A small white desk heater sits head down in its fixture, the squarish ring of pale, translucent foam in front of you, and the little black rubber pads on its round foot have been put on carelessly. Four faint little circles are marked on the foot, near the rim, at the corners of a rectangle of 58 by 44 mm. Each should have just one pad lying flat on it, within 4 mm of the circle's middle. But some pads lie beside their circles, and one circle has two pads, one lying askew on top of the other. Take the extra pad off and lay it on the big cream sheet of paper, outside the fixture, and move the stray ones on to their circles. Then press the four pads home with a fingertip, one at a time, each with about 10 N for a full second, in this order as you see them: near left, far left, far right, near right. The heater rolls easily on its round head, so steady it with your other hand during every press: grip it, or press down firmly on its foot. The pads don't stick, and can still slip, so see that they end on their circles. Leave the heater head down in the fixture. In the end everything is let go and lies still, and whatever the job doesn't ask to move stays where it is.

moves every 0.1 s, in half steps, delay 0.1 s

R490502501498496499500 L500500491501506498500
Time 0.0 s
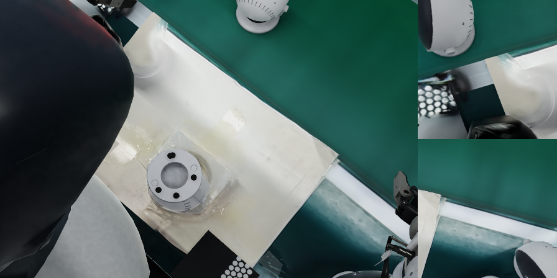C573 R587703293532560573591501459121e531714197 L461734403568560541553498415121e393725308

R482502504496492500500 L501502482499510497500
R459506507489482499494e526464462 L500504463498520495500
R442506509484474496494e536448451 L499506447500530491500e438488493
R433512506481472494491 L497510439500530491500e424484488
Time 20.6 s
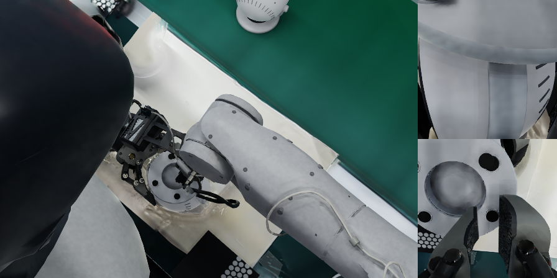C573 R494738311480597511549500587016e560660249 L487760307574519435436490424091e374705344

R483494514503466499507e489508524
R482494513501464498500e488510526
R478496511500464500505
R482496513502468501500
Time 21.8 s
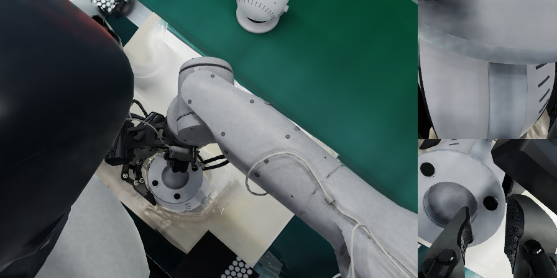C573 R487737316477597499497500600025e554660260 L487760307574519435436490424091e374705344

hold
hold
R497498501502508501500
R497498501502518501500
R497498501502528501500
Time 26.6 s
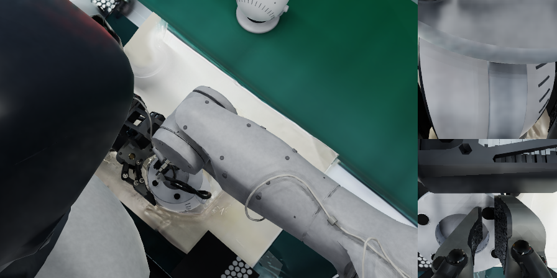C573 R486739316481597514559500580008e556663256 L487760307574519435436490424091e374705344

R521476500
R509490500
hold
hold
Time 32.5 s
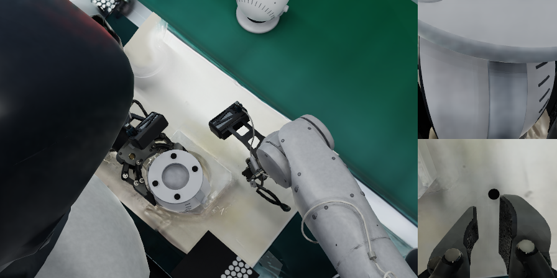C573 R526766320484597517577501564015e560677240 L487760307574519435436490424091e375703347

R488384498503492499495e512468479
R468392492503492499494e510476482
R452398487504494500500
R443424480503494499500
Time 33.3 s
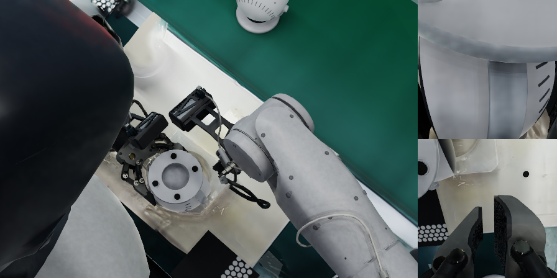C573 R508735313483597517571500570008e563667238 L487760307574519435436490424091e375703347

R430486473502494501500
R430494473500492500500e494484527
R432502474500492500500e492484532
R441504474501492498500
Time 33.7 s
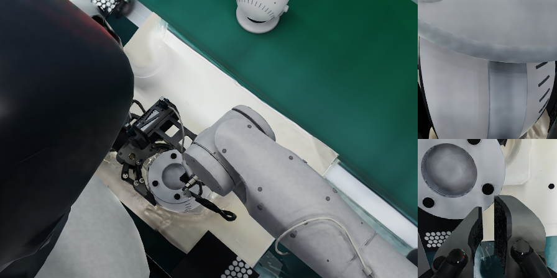C573 R496734309482597517569500572008e562666241 L487760307574519435436490424091e375703347

R460504482
R467506486500496500492
R470510488500498500492
R470510488e494490519
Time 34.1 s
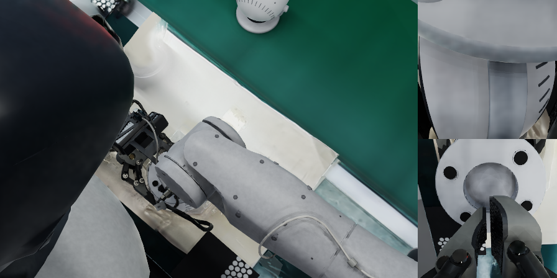C573 R488735305483597516567499574000e560665246 L487760307574519435436490424091e375703347

R476508489e495486518
R484504491
R487502495
R490502497
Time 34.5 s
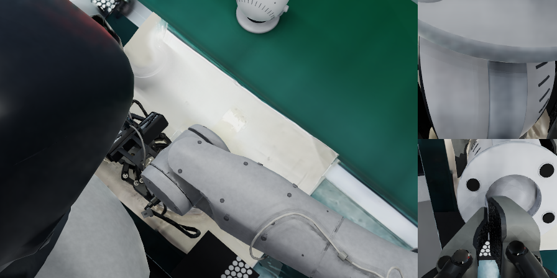C573 R484737303483597516567500574000e559665248 L487760307574519435436490424091e375703347

R490504497
R489504496
R489504496e497490510
R489506496e497488510
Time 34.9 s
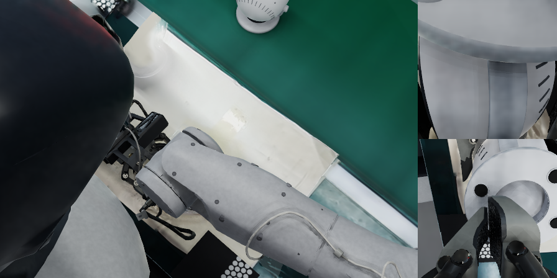C573 R483738303482597516567500574000e559665250 L487760307574519435436490424091e375703347

R495502497
hold
hold
hold
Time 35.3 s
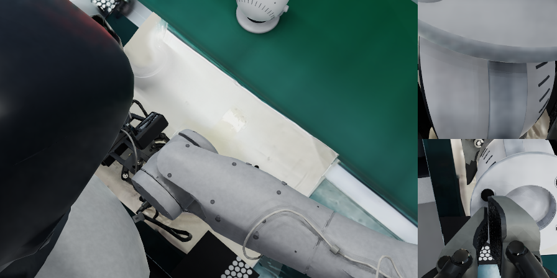C573 R482738302483597516567500574000e558664251 L487760307574519435436490424091e375703347

R495500504
R491502509
R490504510
R491504509
R494506506
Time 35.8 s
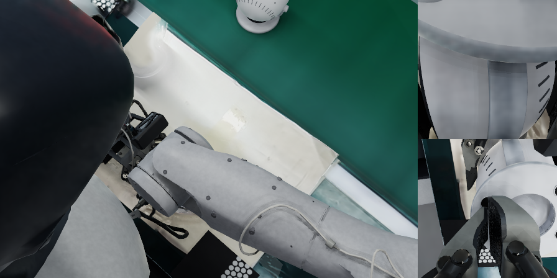C573 R480739304483597516567499574000e558664253 L487760307574519435436490424091e375703347

R496506503
R499506502
R500508500
R501508498
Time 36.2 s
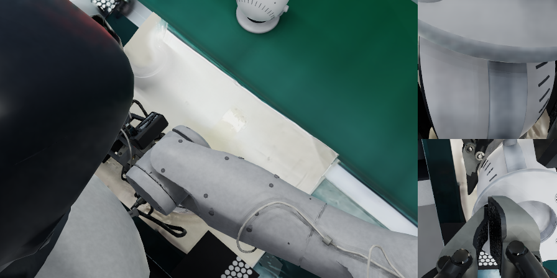C573 R479740304483597516567499574000e557665254 L487760307574519435436490424091e375703347

R501508498
R501506498
R502504496
R502504496
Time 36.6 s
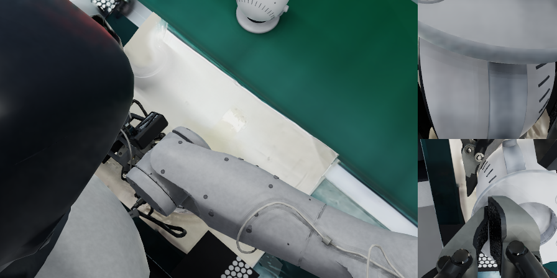C573 R479740304482597517567499575000e557665254 L487760307574519435436490424091e375703347

R502504496
R502504496
R502504496
R502504496
R502504496
R502504496
R502504496
R502504496
R502504496
R502504496
R502504496
R502504496
R501504498
R500502500
R502500501
R502498501
R502494501
R501490503
R516490520
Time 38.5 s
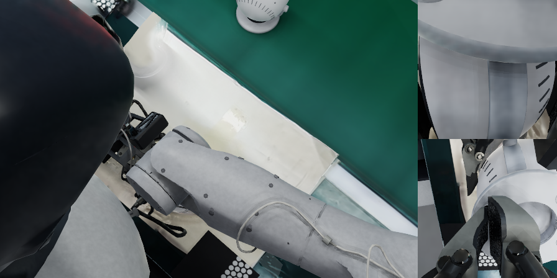C573 R480740304483597516567500574000e557665254 L487760307574519435436490424091e375703347

R528490532
R534492537
R520494522
R517494519
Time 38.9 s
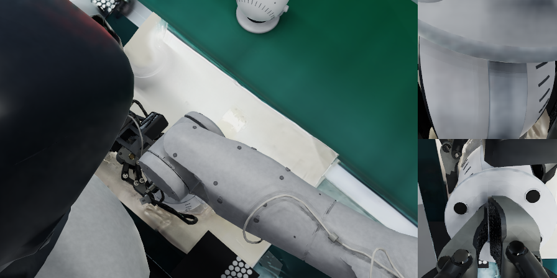C573 R484739309483597516567500575000e558664253 L487760307574519435436490424091e375703347

R515496518
R518496521
R514496517
R511494513
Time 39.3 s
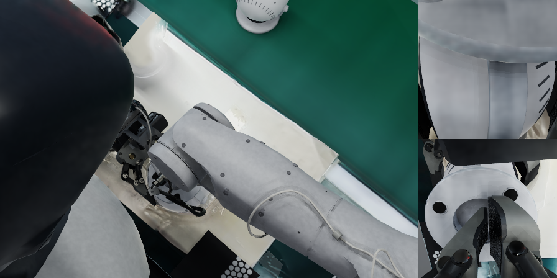C573 R487739312483597516567500575000e558663253 L487760307574519435436490424091e375703347

R509494512
R509496512
R509496512
R509496512
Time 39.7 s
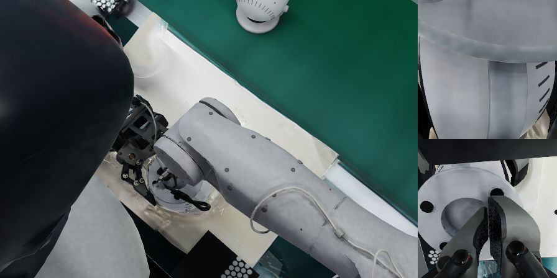C573 R488738313483597516567500575000e558663252 L487760307574519435436490424091e375703347

R507496508
R502496505
R501496503
R501496503
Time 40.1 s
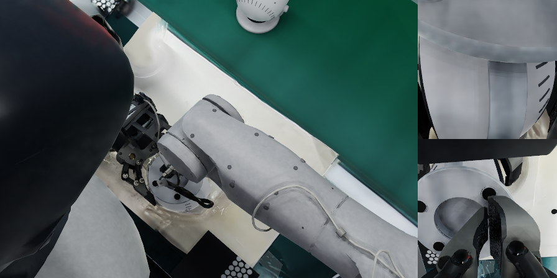C573 R489738314483597516567500574000e558663252 L487760307574519435436490424091e375703347

R501496503
R501496503
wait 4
R493502505
R487504511
R487506511
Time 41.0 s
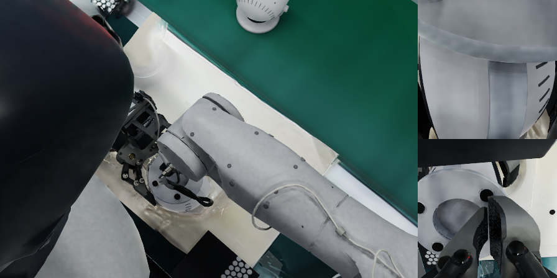C573 R489738315483597516567499574000e558663253 L487760307574519435436490424091e375703347

R489506508
R494506503
R497508501
R498508499
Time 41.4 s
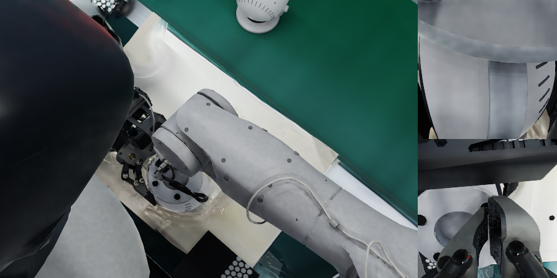C573 R487739317482597517567499574000e557663255 L487760307574519435436490424091e375703347

R499510497
R500510496
R499512493
R499508493
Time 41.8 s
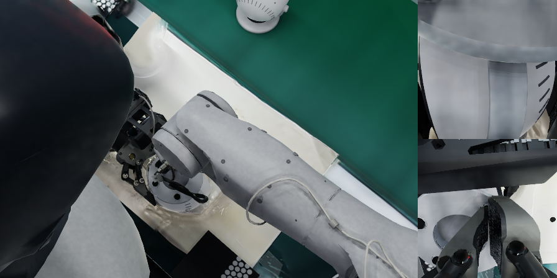C573 R487740317482597517567499574000e557664255 L487760307574519435436490424091e375703347

R499508493
R501508494
R501508494
R499508493
R499508493
R501506494
R501506494
R501508494
R501508494
R499506493
R499506493
R501506494
R501506494
R501506494
R499504497
R500502500
R500500500
R500498500
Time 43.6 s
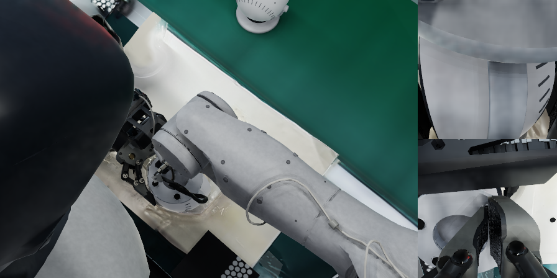C573 R487740317482597517567499574000e557664255 L487760307574519435436490424091e375703347

R499494502
R499492502
R519492490
R534494480
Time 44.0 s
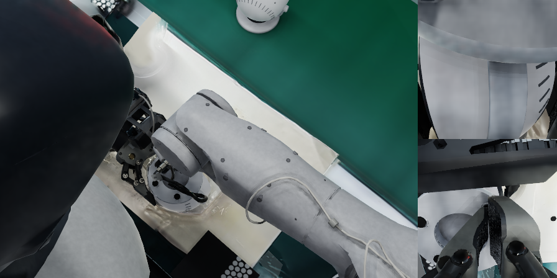C573 R488739316482597516567500575000e557663254 L487760307574519435436490424091e375703347

R538496477
R523496487
R519496490
R519498490
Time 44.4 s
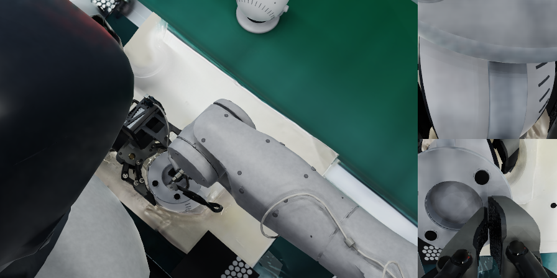C573 R493739312482597516567500574000e560663248 L487760307574519435436490424091e375703347

R519498490
R516498493
R513498493
R512498495
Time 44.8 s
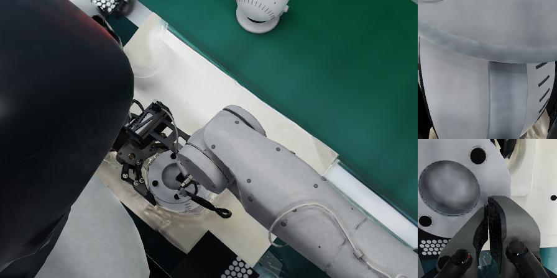C573 R496739310482597516567500574000e561662245 L487760307574519435436490424091e375703347

R512498495
R512498495
R509498496
R505498498
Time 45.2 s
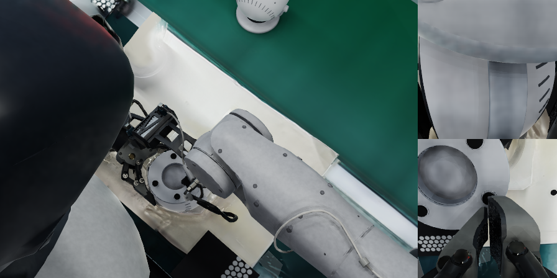C573 R498739309482597516567500574000e562662242 L487760307574519435436490424091e375703347

hold
hold
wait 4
R494500506
R490502510
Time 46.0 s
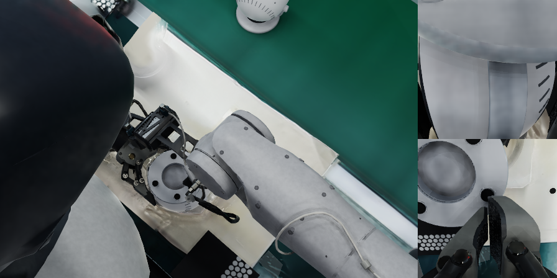C573 R499738309483597516567500574000e562662242 L487760307574519435436490424091e375703347

R487504511
R489504508
R493504505
R498506504
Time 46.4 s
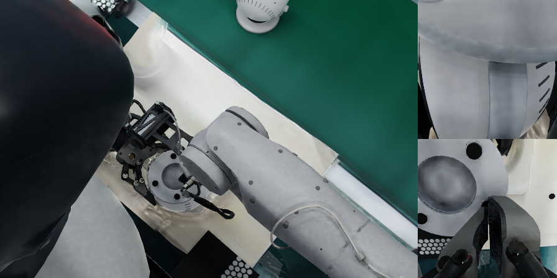C573 R497739311483597516567499575000e561662244 L487760307574519435436490424091e375703347

R499508502
R498510499
R498510495
R501510494
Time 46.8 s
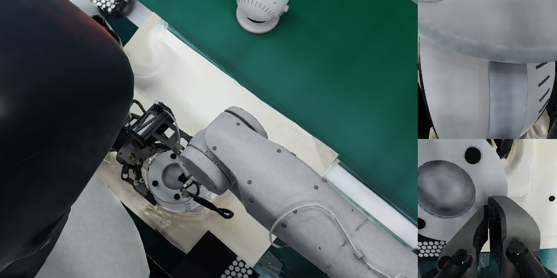C573 R497740311483597517567499575000e561663245 L487760307574519435436490424091e375703347

R501508494
R501508494
R500506496
R500506496
R501508494
R501506494
R500506496
R500506496
R501506494
R501506494
R500508496
R500508496
R500506496
R500506496
R500506496
R499504497
R500502500
R499500502
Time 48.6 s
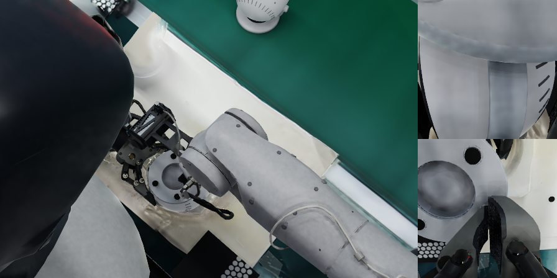C573 R497740311483597517567499575000e561663244 L487760307574519435436490424091e375703347

R499498502
R499494502
R499490502
R491490479
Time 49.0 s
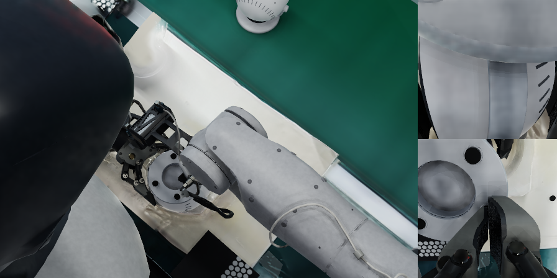C573 R497740311483597516567500574000e561663245 L487760307574519435436490424091e375703347

R483492461
R481496455
R491498475
R493498480
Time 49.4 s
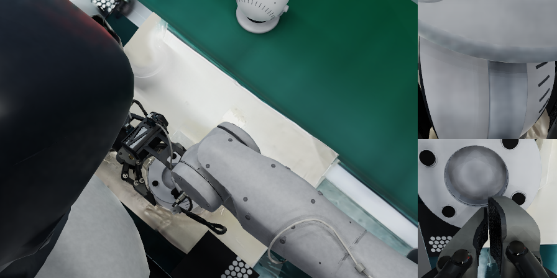C573 R494739304482597516567500574000e562662242 L487760307574519435436490424091e375703347

R494498478
R492498477
R494498483
R496498486
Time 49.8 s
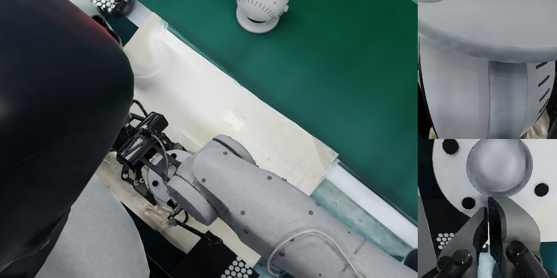C573 R492739300482597516567500574000e562662240 L487760307574519435436490424091e375703347

R497498489
R497498489
R497498489
R497498489
